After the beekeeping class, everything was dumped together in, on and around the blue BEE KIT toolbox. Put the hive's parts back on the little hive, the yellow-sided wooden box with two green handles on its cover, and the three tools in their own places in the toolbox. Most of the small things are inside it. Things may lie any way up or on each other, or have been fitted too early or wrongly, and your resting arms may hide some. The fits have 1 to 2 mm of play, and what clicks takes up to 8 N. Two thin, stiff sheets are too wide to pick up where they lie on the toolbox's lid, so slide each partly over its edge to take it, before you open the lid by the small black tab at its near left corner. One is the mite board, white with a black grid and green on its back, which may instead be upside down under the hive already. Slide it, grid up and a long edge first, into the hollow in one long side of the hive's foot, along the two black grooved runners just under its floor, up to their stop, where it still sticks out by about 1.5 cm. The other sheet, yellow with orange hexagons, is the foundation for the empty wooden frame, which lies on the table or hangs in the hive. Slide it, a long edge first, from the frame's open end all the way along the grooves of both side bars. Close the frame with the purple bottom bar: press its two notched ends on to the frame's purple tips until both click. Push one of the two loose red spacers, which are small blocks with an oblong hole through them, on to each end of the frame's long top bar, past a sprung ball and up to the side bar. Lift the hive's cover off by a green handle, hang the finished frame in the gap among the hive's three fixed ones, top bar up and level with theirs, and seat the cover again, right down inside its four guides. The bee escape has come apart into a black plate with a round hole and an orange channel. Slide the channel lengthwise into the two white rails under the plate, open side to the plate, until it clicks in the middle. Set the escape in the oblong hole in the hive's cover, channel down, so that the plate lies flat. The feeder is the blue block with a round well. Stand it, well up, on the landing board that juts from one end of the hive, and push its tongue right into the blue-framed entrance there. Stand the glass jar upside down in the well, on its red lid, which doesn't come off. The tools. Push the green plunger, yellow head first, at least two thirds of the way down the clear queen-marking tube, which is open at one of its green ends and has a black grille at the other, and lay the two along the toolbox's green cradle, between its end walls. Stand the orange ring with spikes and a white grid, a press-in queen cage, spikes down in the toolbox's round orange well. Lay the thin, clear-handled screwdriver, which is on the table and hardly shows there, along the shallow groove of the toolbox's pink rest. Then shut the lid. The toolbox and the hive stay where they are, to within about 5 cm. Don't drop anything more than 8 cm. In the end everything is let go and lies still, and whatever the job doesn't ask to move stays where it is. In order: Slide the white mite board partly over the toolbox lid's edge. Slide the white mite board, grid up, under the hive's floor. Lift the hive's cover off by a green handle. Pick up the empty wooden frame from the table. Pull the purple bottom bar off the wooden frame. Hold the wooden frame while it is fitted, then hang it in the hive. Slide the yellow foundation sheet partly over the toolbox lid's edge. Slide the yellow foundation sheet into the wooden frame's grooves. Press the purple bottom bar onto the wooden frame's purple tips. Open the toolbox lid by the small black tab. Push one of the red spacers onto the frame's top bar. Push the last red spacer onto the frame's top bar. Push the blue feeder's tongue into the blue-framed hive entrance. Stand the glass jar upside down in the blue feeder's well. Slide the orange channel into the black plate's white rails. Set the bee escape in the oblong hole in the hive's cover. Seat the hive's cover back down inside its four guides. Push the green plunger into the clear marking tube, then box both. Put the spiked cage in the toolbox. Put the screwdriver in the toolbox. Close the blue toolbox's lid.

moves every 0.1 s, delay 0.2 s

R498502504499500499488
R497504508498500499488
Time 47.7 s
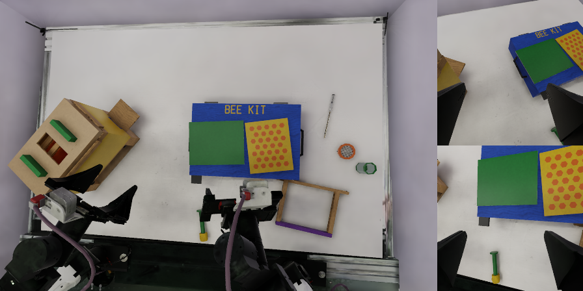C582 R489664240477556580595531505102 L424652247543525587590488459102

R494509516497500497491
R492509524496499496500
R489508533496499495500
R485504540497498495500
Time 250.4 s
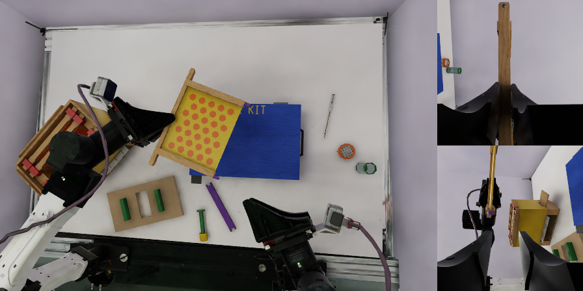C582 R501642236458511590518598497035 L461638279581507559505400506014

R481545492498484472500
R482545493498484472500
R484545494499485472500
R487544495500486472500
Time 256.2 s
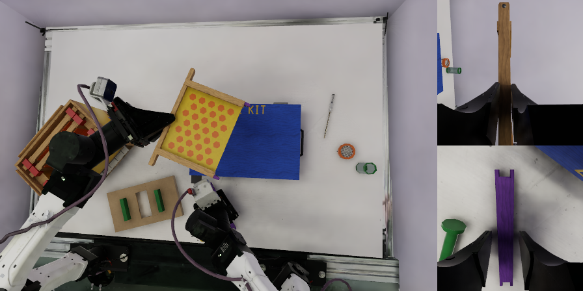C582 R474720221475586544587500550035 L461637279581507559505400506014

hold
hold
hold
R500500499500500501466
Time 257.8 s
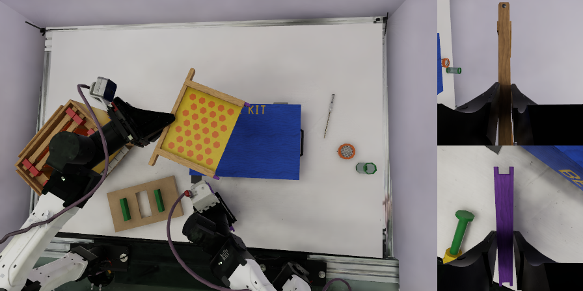C582 R474711221474586544586501550020 L461637279581507559505400506014

R499491501
R497491502
R497492502
R498494502
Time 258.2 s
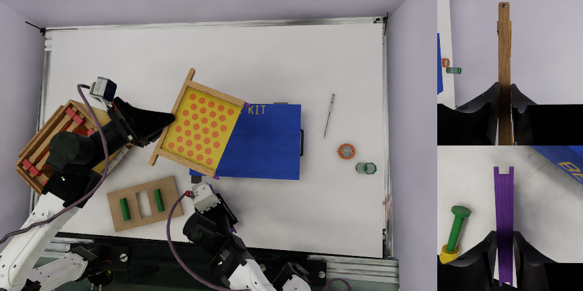C582 R475711220475587543586500550020 L461637279581507559505400506014

R499498501
R500499500
hold
hold
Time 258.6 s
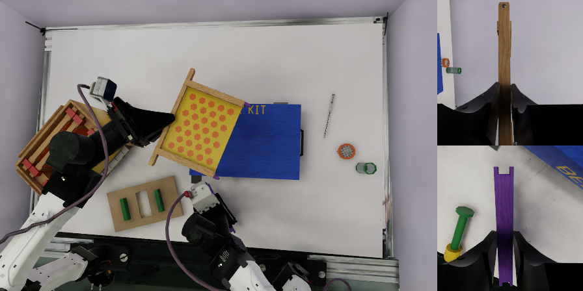C582 R474709221474586544586500550020 L461637279581507559505400506014

R503500499497502501490 L500499501
R508500498494503502490
R513500494488506504490
R518499491485508506490
R519499486481510508490
R519498481478511509490
R518498476476511510490
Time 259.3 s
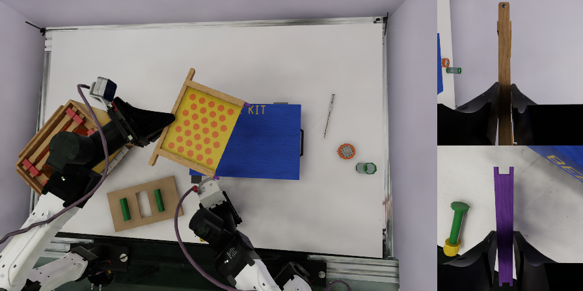C582 R478708220473589538589508545020 L461637279581507559505400506014

R518497473474512511490
R515494471474512512490
R513492470474512513490
R509491470474512514490
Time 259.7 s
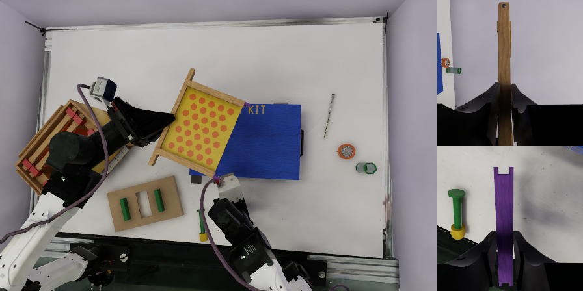C582 R483707218469591527592522532020 L461637279581507559505400506014

R507489470475512515490
R503486475478512517490
R499483480480512518490
R493481490485512520490
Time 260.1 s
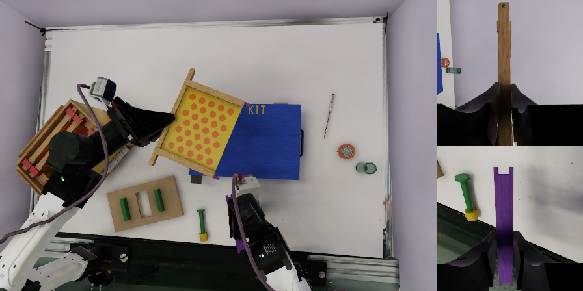C582 R488702212457589514590541511020 L461637279581507559505400505014

R489479497489512522490 L499502501
R485474507494512524490 L500501497500498500490
R483470515498513526490 L500500492501496500490
R483466521502512527490 L500500483502493500490
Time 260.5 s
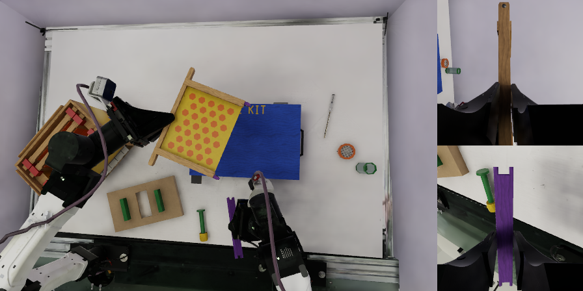C582 R488695212444582513582557494020 L461637279581507559505400505014

R485464524503511528490 L498499474503489499490
R488460523505509528490 L498498461505488499490
R491458521505508528490 L496496456507486498490
R492470513503504521490 L494495469507488497490
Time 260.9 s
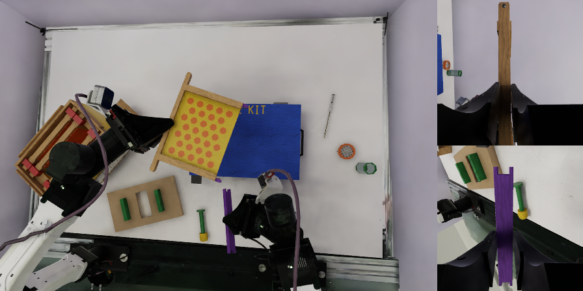C582 R485685219430566527566574488020 L461637275577507563505400506014

R494471509504502520490 L490497471507488497490
R496471508504501519490 L489501472507489497490
R499470508504501519490 L489508469505489498490
R503467510506502519490 L489506462506491497490
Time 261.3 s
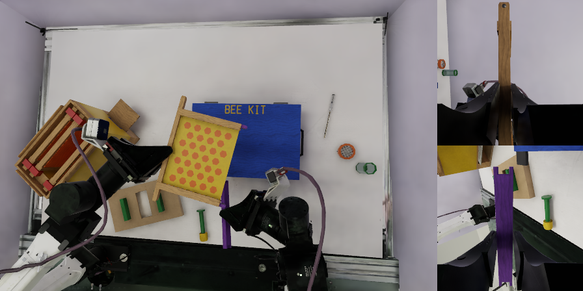C582 R484674225422550537549586489020 L460635262572502570502400501014

R504467510506501519490 L487503461507492496490
R505466510506501519490 L484505461507491496490
R509464512506502518490 L487505475506493497490
R512462513507503518490 L492503489504494498490
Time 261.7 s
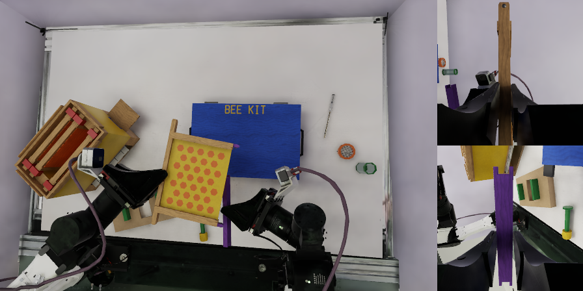C582 R487663229418534545535594493020 L457637249568498574500400498014

R514463514507504517490 L495503502503495499490
R515463514507504516490 L498508504501496501490
R514466512506504514490 L499510503501497501490
R513470511505504513490 L500510502
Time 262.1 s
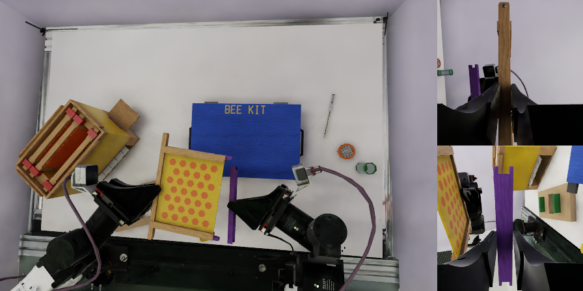C582 R491652234418517554520598499020 L455635244565493576497400494014

R509479507504502510490 L500510502
R505483506504501509490 L501507501
R503487505503501507490 L502504500
R502489505502502506490 L502502499
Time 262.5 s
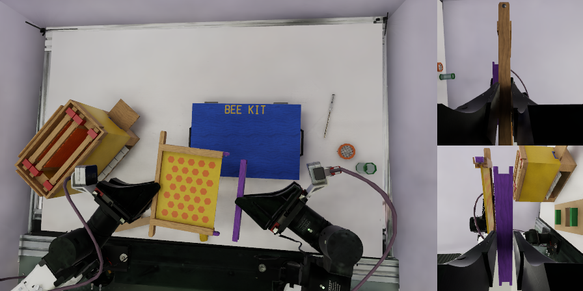C582 R496642237420505560510599505020 L454637245563493578497400493014

R503492505501502505490 L502501499
R500497505501502504490
R496500505501501503490
R493503506
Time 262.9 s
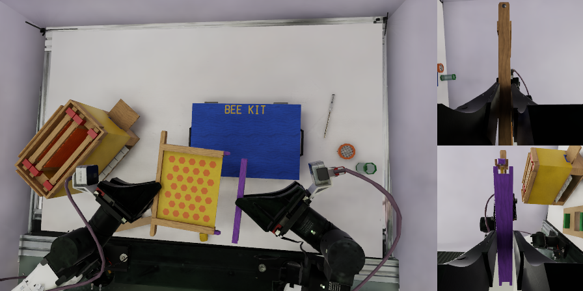C582 R496637238420499560505600508020 L454638245563493578498400492014

R492505506
R492506506
R495507507
R498507507499502501490
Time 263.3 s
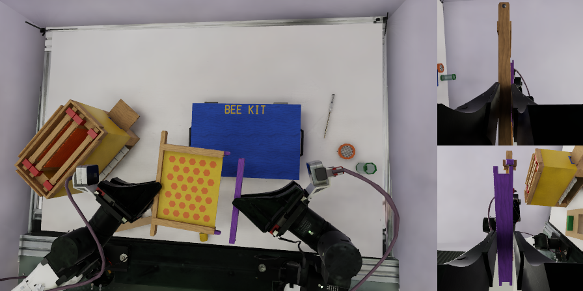C582 R494635238420497560504600509020 L454638245563493578498400493014

R499507506
R500507506
R499508505
R499508505
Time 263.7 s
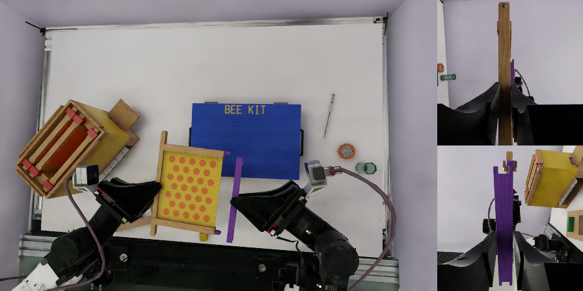C582 R494635238421497561503600509020 L454638245563493578498400493014

R499507504
R500506504
R500503503
R500502502
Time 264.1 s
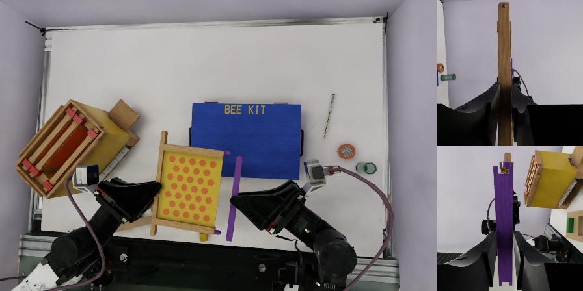C582 R493636239421497561503600509020 L454638245563493578498400493014

hold
hold
hold
R498500500
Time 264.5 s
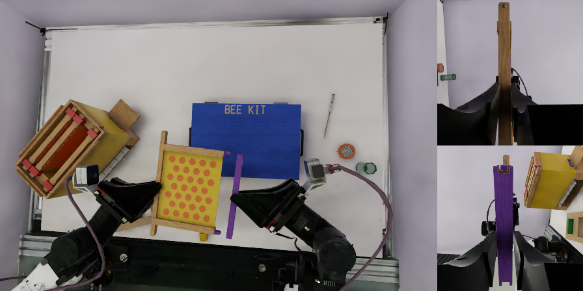C582 R493637240421497562503600509020 L454638245563493578498400493014

R497500501
R495500501
R495500502
R495499503499500499490
R496498503
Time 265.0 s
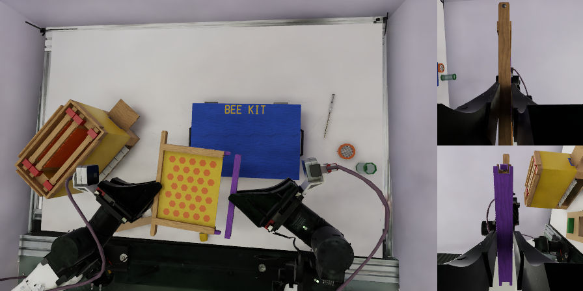C582 R492637240421497561503600508020 L454638245563493578498400493014

R497498503
R499496502
R500495500
R501494500
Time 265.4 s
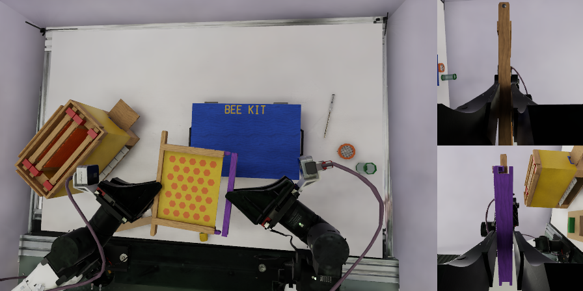C582 R491638241421498561502600506020 L454638245563493578498400493014

R500494500
R500494500
R500494500
R500495499
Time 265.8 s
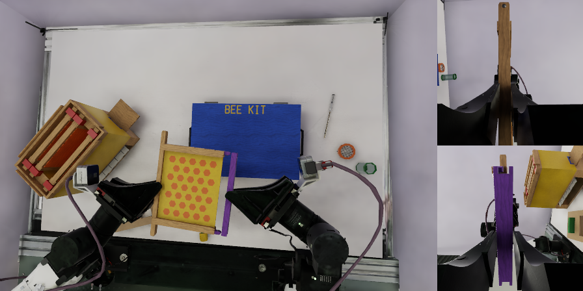C582 R491638241421498561502600506020 L454638245563493578498400493014

R500498499
hold
hold
hold
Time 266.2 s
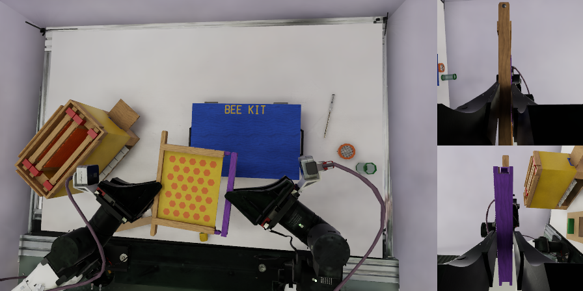C582 R491637241421498561504600507020 L454638245563493578498400493014

hold
R499499500
R497500500
R496500500
R495500500
R497500501
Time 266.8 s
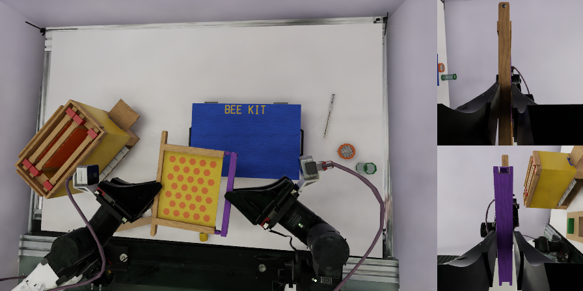C582 R490637241421499561504600507020 L454638245563493578498400493014

hold
hold
hold
hold
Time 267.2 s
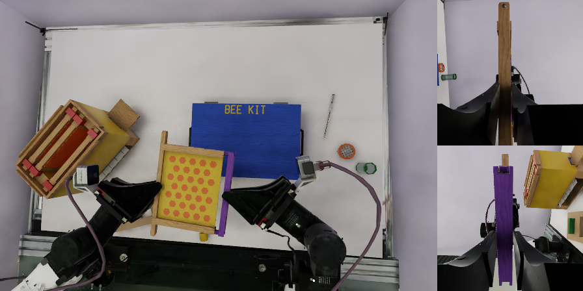C582 R489637241421499561504600507020 L454638245563493578498400493014

R496500502500499501490
R492500504500497501490
R487499507501495501490
R484498508501492501490
R481495508501489501490 L502498497
